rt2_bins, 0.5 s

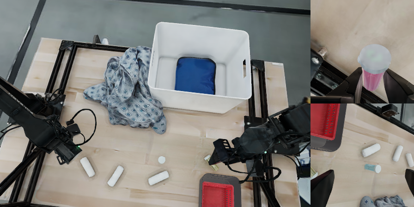R -145 -225 217, -39 51 -77, -14 79 60, 77. L -116 346 53, 3 24 -97, -81 -56 -17, 22. Camera -230 -25 873, 36 3 -93, 11 -99 2

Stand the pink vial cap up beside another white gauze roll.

0 128 128 128 128 128 128 6 128 108 133 70 116 96 220
